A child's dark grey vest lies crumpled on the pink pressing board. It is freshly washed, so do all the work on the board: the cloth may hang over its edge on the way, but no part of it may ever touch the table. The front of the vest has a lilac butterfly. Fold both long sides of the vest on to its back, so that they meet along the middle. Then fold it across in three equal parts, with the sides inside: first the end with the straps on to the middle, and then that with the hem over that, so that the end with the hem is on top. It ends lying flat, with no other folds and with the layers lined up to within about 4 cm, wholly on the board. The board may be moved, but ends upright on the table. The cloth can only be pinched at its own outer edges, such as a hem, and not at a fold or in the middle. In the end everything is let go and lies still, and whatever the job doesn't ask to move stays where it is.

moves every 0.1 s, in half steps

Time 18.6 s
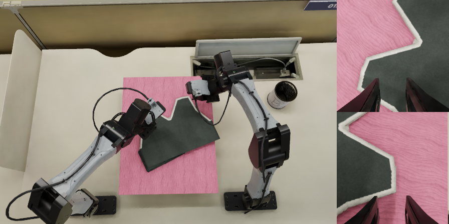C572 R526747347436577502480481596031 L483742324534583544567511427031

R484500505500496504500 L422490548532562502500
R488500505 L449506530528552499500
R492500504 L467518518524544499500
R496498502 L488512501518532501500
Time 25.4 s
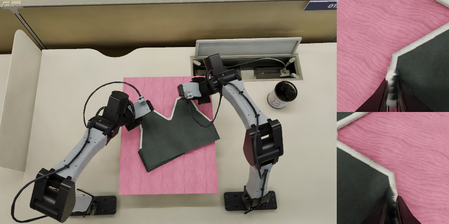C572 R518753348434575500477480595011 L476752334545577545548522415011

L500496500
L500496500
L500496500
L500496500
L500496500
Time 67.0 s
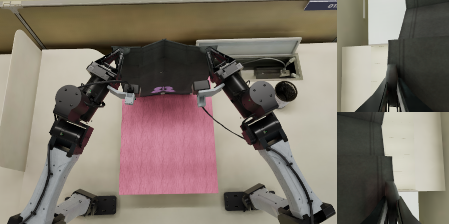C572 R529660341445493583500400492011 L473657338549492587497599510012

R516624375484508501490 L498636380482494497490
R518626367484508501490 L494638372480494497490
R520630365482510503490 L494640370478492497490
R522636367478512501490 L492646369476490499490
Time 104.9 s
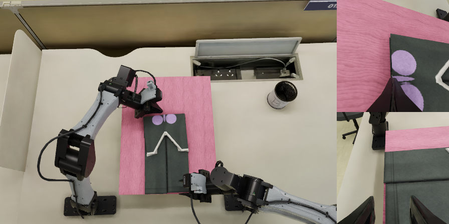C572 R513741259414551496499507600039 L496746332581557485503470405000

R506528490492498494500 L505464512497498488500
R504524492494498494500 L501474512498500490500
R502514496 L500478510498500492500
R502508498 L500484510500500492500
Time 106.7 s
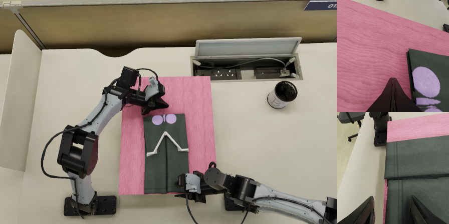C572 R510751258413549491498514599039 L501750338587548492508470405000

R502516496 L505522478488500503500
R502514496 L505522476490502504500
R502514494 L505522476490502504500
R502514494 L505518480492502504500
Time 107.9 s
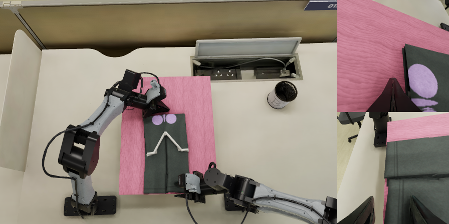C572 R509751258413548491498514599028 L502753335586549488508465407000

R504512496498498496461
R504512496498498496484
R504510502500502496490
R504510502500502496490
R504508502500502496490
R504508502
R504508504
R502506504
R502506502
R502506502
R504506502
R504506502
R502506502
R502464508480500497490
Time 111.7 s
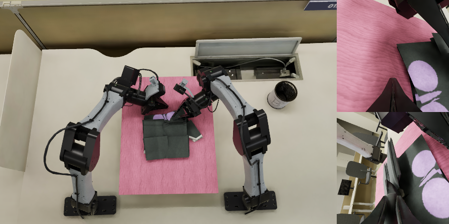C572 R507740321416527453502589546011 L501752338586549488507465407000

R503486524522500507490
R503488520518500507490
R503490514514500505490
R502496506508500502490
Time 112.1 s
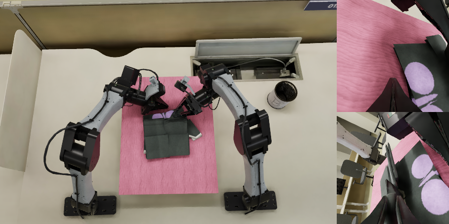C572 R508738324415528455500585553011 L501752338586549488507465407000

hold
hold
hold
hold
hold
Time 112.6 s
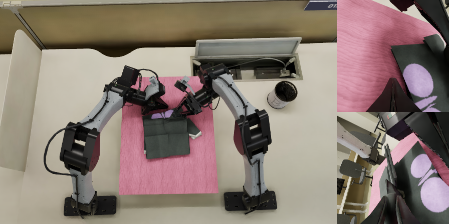C572 R507738324415528455500584553011 L501752338586549488507465407000

R500498500500500500530
R500498500500500500530
R500496500498500500521
R498492500
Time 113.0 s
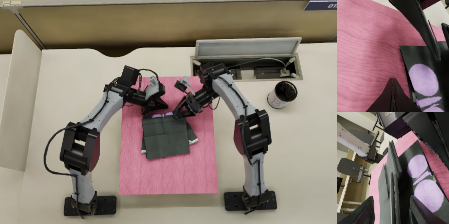C572 R508739324416530455500583555040 L501752338586549488507465407000

R496492502
R498494500
R498496500
R526482509524498497500 L475488513504506508500
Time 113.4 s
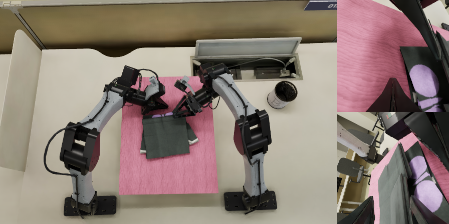C572 R508739325416530455500583556040 L500752337586550487507463407000

R551466518554494495500 L449474528509510514500
R583466518579486486500 L424456538527514519525
R602464509593478476500 L408448532541518524525
R604482495595466470500 L400450503545518530516
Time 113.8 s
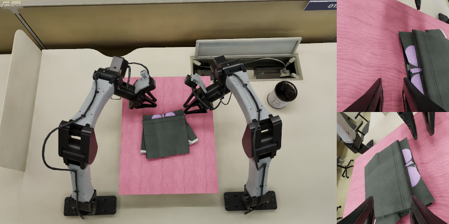C572 R520735329420549465501559580040 L488746340579559483507464407024

R605510487590458462500 L395458483546518534500
R595538476582446462485 L404464451546518538500
R587556470576438462485 L415462426546516538500
R578564468572430463492 L435484393536514542500
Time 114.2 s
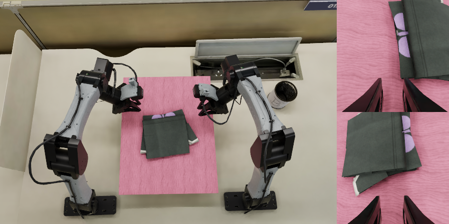C572 R533738327437573473486523596026 L474742332567573490505482402025

R572564467570426463500 L448508375528510543500
R551542474549446472500 L456524370526506545500
R533520480529466481500 L462530366524506547500
R517508485515482489500 L474520409516502535500
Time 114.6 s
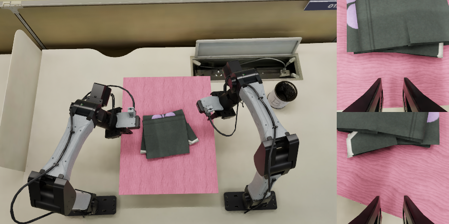C572 R540744325452585478465504593026 L468744311551586497501496400025

R509504486508490492500 L480510457509498522500
R505502486506492494500 L486508491503496514500
R503500486504494496500 L492508492502496508500
R501498488 L496506492502498506500
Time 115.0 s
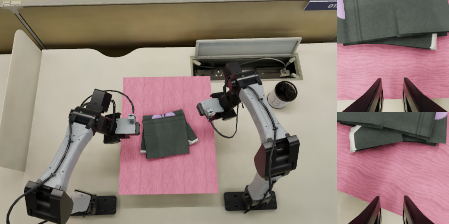C572 R541745324454586479461502592026 L466745309546589500502498400025

R500498494 L498504490
L498500492
L500496496
L500496498
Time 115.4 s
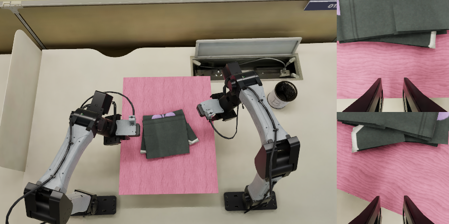C572 R541745323455587479461502592026 L466745308544590500503499400025

hold
hold
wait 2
R487518477500498498500 L511516478500502500500
R476536457502494496500 L522530459500506500500
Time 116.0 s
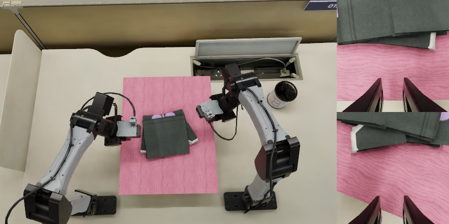C572 R539747322455587479459501591026 L467746306545589501502500400025

R476532453500494494500 L518530455
R478536459498498494500 L518534463
R476544467500500494500 L519542469498500500500
R472534465496508494500 L521534475
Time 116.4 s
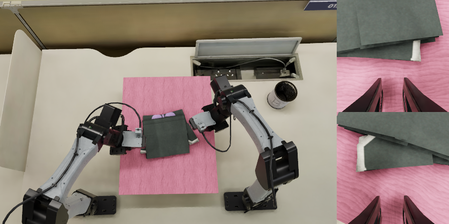C572 R534753314458588479454500589026 L471752300545589500498501400025

R472516465494518496500 L521516487494498502500
R471502469496528498500 L520502499498494502500
R471502469494530496500 L520500503498494502500
R483502477492526496500 L514502505498494502500
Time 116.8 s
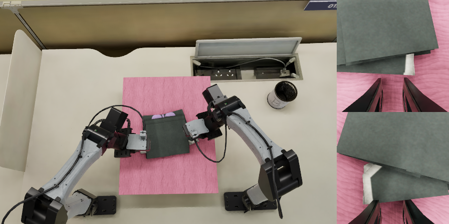C572 R529754309456588483461499592026 L474754298545589500499500400025

R487502481492528496500 L512502505498492502500
R489504485494528498500 L512502507498492502500
R487502483494526498500 L512502505498490502500
R491502488494522496500 L508502504498492502500
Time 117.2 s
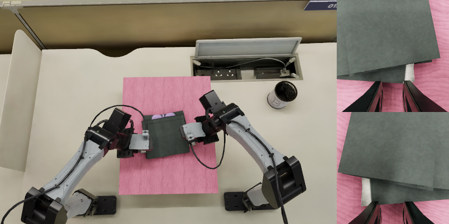C572 R526754306455588487471500596026 L476753298545589501502500400025

R492502490494520496500 L506502504498492502500
R492502492496520498500 L506502504498492500500
R492502490496522498500 L508502502498492500500
R492502490496522498500 L508502500498492500500
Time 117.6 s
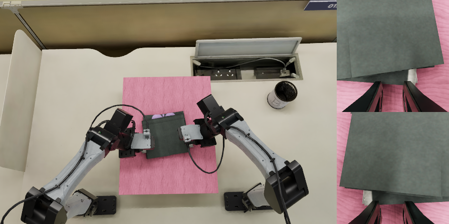C572 R525754304455588490478500598026 L478753299545589503505500400025

R492502490496520498500 L506504500498492502500
R496502496496516498500 L502502500498494502500
R500502500496512498500
R502504502496508498500
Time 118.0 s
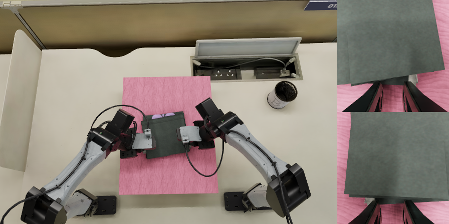C572 R524754303454589492484501599026 L478754298544590503508499400025

R502502502498506498500
hold
hold
hold
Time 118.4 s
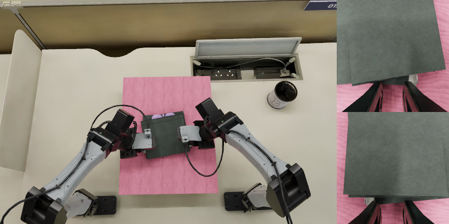C572 R524754303455589492486502599026 L478754299544590503508499400025

hold
hold
hold
hold
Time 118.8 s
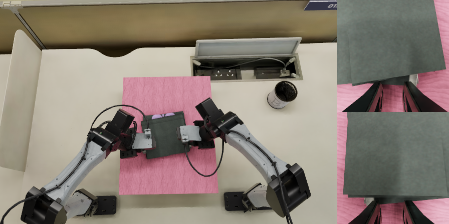C572 R524754303455589492486502599026 L478754299544590503508499400025

hold
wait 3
R514500503500502500500 L488498499500498500500
R530500505 L474496499500496500500
R542498506500504500500 L462496498500494500500
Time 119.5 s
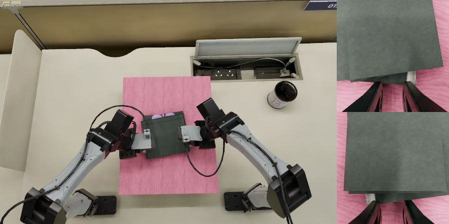C572 R526754303455589493487501599026 L477753298544590503509499400025

R550498506500506500500 L456496498500494500500
R562464511500506504515 L444464501502494496515
R571430515500506508515 L434432507502496492515
R573404533505516514508 L430406531509490484507
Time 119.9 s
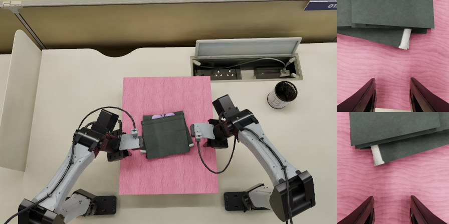C572 R538751304456590493496506600040 L465749296542591502517494402039

R564388551513524521500 L439390557517486481500
R570394553513538521500 L439396569517478481500
R574402554509548520500 L436402575515472483500
R576406554507556518500 L432410579513468483500
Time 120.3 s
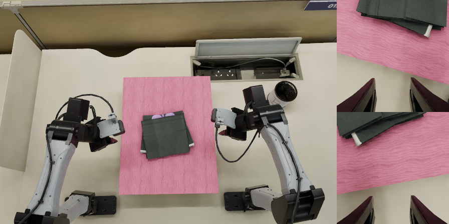C572 R552736312450586508519501598040 L453734306546587515533498406039

R578406554505560518500 L430416581511466484500
R548430536503542514500 L455442556509478486500
R519456519503522512500 L483466531506490490500
R500474504502508510500 L499484512502498492500
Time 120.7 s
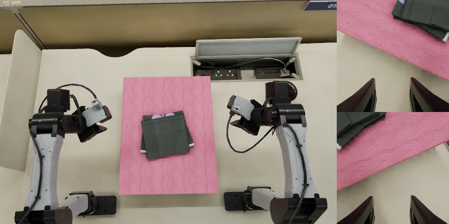C572 R560729318450584521539501592040 L445727313547585523544500410039

R496478502502504508500 L499486512502500494500
R498480502502502506500 L499486512
R498480502502502506500 L499486512
R498482504502502506500 L500490508
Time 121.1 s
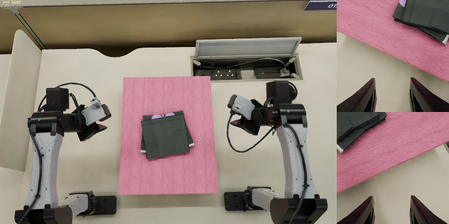C572 R560727318449583521540501592040 L445725314549584524545499410039

R500488502 L500494504
R500494500 L500498502
L500498502
hold
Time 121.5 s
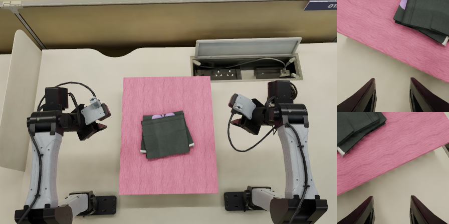C572 R560726318447582522540502592040 L446725314550583524545499410039

hold
hold
hold
hold
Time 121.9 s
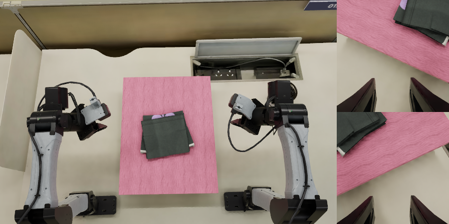C572 R560726318447582522540502592040 L446725314550583524544499410039

hold
hold
hold
hold
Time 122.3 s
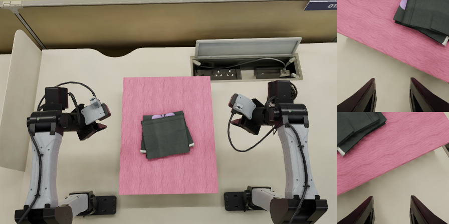C572 R560726318447582522540502591040 L446725314550583524544499410039

hold
hold
hold
hold
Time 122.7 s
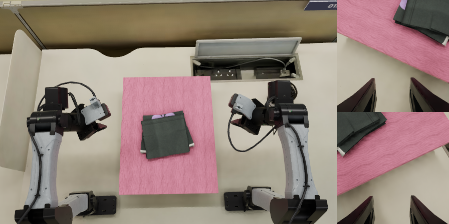C572 R560726318447582522540502591040 L446725314550583524544499410039

done
